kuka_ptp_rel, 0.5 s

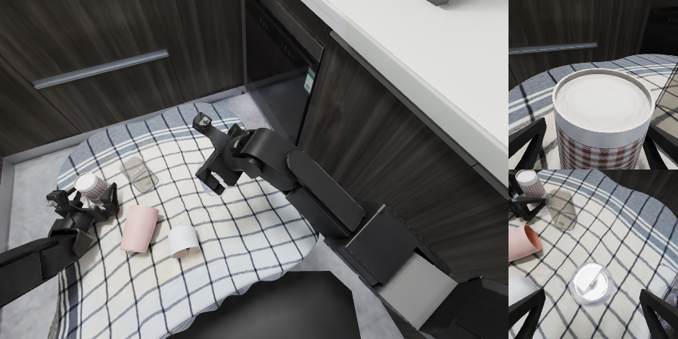R joints -21 3 44 -96 -21 13 64, 493 112 179, 36 60 -71, 87 -49 2, 98. L joints 8 -53 -59 62 73 5 46, 495 463 39, 99 0 -15, 1 -100 2, 93. Torso joints 160. Base. Camera 218 26 615, 50 -1 -87, -1 -100 0

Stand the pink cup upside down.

R: GRIP(99.6)
L: PTP_REL {A1 -3.79, A2 -4.83, A3 0.04, A4 9.88, A5 1.82, A6 5.07, A7 0.80}
L: GRIP(94.8)
